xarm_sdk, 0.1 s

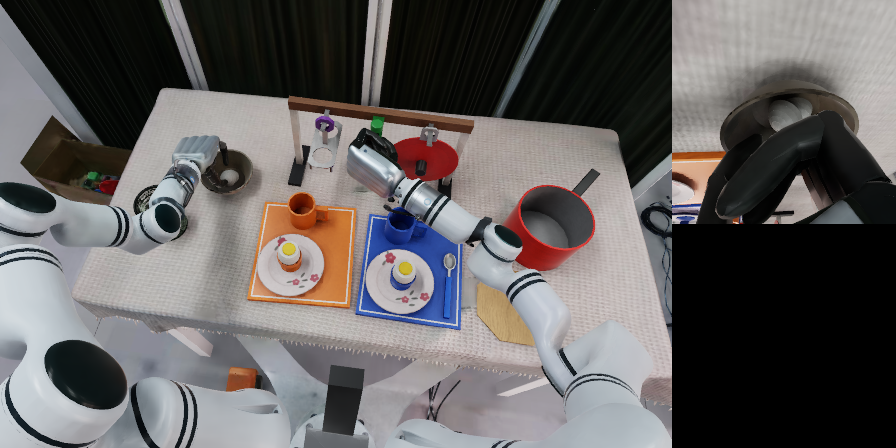R 544 2 184, 87 -4 -50, 7 100 4, 20, tips -20 102 110, -40 121 135, -37 79 86, -44 88 62, -63 86 55. L 510 325 46, 16 -42 -89, 98 18 9, 41, tips 6 91 118, 25 125 143, 24 83 82, 40 84 70, 57 81 61. Camera 5 1 834, 47 7 -88, 15 -99 0
right.set_servo_cartesian([544.3, 2.5, 183.7, 175.7, 59.9, 172.4])
right.set_gripper_position(167)
right.move_thumb(-19.8, 102.4, 109.7)
right.move_index(-40.3, 120.7, 134.7)
right.move_middle(-36.9, 78.9, 86.1)
right.move_ring(-44.1, 87.6, 61.9)
right.move_little(-63.3, 85.8, 54.7)
left.set_servo_cartesian([510.1, 325.3, 46.2, 174.3, 26.2, 97.8])
left.set_gripper_position(339)
left.move_thumb(6.0, 91.3, 118.4)
left.move_index(25.1, 125.4, 143.0)
left.move_middle(24.2, 83.2, 81.8)
left.move_ring(39.9, 83.9, 69.8)
left.move_little(57.1, 81.4, 60.7)

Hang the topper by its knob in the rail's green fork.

right.set_servo_cartesian([550.5, 1.2, 183.6, 175.3, 60.0, 172.2])
right.set_gripper_position(0)
right.move_thumb(-20.2, 102.0, 110.6)
right.move_index(-40.3, 119.9, 134.5)
right.move_ring(-44.2, 87.6, 62.0)
right.move_little(-63.3, 85.8, 54.8)
left.set_servo_cartesian([510.3, 325.2, 46.3, 174.3, 26.3, 97.8])
left.set_gripper_position(394)
left.move_thumb(5.8, 91.7, 117.7)
left.move_index(25.1, 125.3, 143.0)
left.move_middle(24.1, 83.2, 81.6)
left.move_ring(39.9, 83.9, 69.9)
